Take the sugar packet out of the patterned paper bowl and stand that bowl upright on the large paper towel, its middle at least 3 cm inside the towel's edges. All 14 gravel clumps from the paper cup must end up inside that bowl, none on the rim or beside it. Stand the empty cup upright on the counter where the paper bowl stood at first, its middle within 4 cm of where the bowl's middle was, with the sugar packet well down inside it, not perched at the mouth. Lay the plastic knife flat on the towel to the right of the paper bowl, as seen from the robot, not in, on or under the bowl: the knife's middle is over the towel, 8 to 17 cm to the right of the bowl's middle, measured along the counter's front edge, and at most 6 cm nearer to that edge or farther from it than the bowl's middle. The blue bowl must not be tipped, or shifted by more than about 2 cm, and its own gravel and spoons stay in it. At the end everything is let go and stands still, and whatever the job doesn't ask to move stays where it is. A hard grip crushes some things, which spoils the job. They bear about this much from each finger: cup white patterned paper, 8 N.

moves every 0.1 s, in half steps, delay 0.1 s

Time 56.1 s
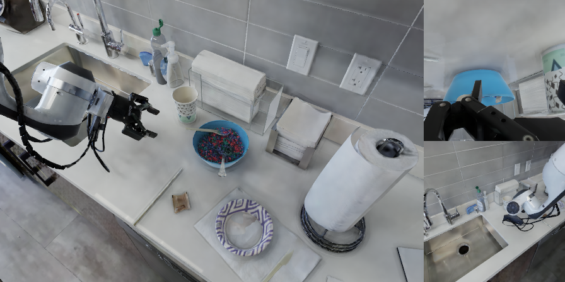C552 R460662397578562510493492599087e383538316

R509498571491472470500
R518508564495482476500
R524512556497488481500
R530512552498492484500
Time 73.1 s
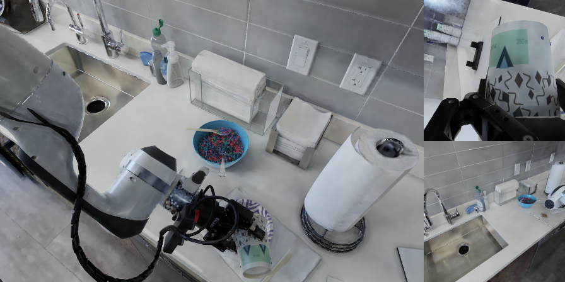C552 R528655298585525453461590479077e408543308

R500492511465500507500
R500494511465500507500
R499494513462498508500
R497494512461498510500
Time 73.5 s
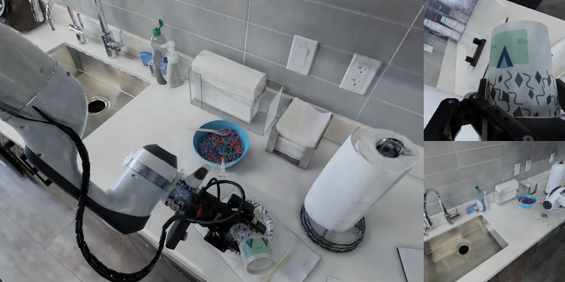C552 R529655300585522453458583464077e408545310

R496492514460498511500
R498492514460500513500
R498490514460500513500
R497490516459500515500
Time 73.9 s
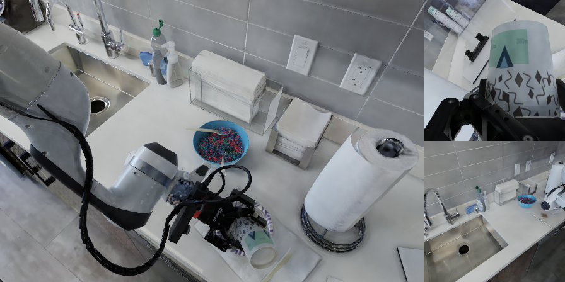C552 R530655303586520453455572448077e408547312

R495490511467500512500
R493492506478504506500
R491494501486506503500
R490494498489508500500
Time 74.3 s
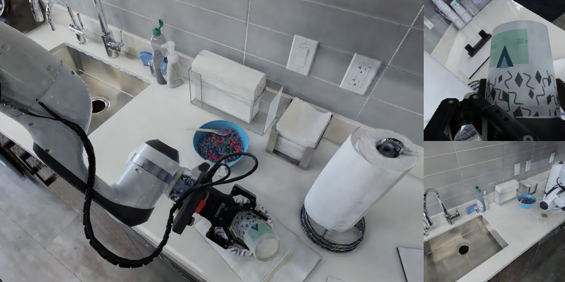C552 R531655305586519453453563439077e408548313

R490494498492508499500
R488494497494508498500
R489496500496506498500
R493498501
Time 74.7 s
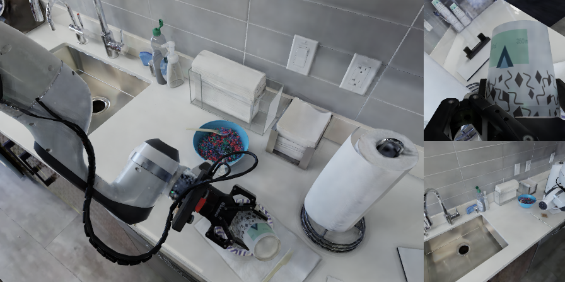C552 R530654304585517450451562438077e407548313

hold
hold
hold
hold
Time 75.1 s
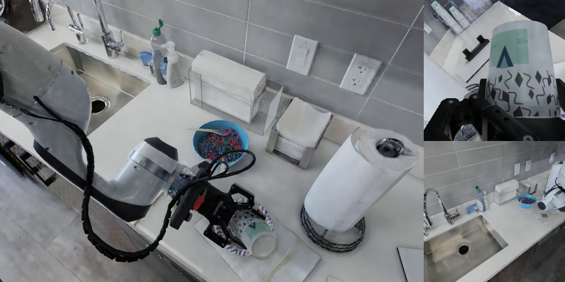C552 R530654304585517449451561438077e407548313

R505498504514506508500
R506494511527512514500
R510492517539516521500
R510488522546518526500
R510486522551518528500
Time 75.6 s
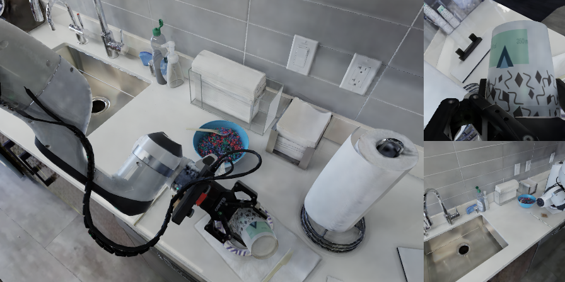C552 R530654306579527445443565450077e408546310

R508484523551518528500
R507486525551516528500
R504486526551516528500
R504488528551516528500
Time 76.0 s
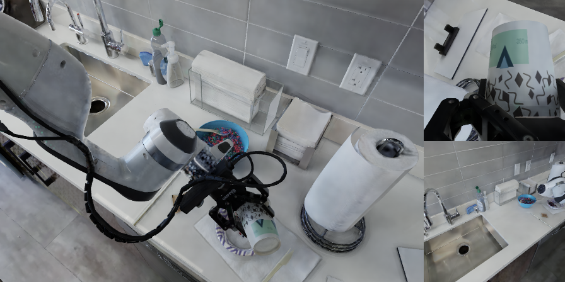C552 R532653309568550446430566473077e411541303

R505486530550516526500
R505484530550516526500
R506484531549516523500
R508484532549514523500
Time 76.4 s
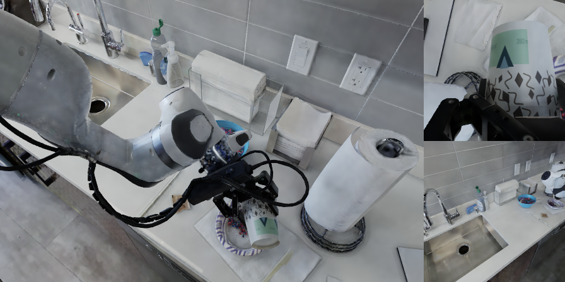C552 R533652312554570453420559497077e415537296

R510482533550514521500
R511482535552512520500
R514482539553510518500
R516482544552504516500
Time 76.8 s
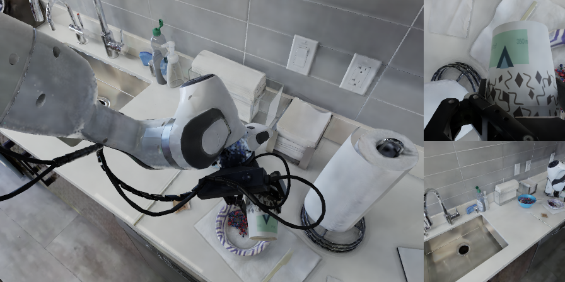C552 R534652316540586468414547518077e418536289

R519482547553502514500
R521484552554498512500
R524484556554496510500
R527486555553496507500
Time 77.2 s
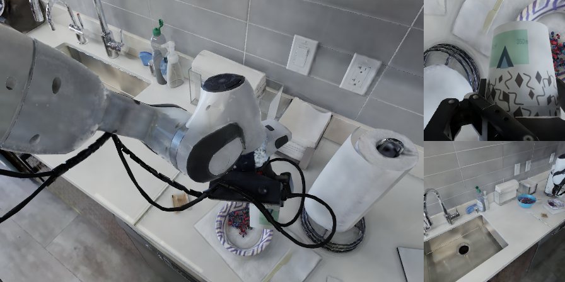C552 R536651323532595492410532530077e422536281

R529488554554496506500
R531492554554496506500
R533496555554496506500
R537498557554496506500
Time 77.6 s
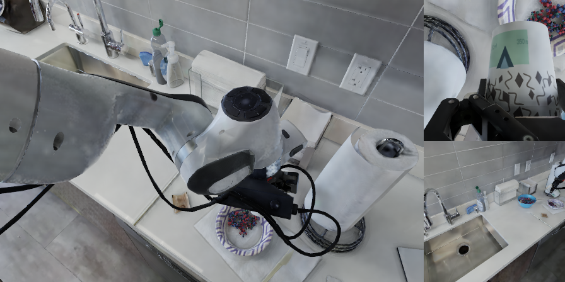C552 R538649331525595519408517536077e426537273

R539498558555498504500
R543500562555502499500
R545504563554506495500
R545512567553510488500
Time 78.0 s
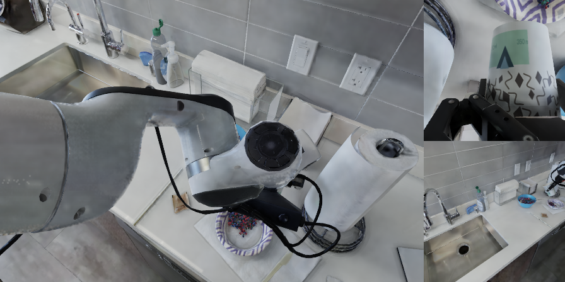C552 R541649339522587544408504539077e433543264

R545516569550514484500
R543522568548520479500
R542524565545522476500
R539534562543524475500
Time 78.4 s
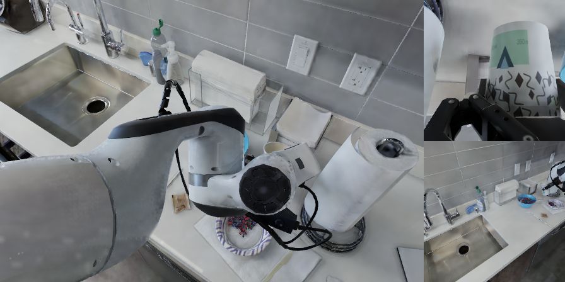C552 R546651349533571562411500547077e440554256

R534542553540522478500
R527540538529518482500
R525542524521512487500
R522538514512508488500
